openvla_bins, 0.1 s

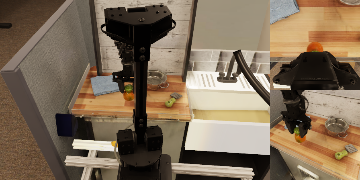R -20 -6 716, 0 80 61, 100 5 -7, 29. Camera 523, -1 -78 -62

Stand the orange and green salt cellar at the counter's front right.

137 129 127 128 128 128 96
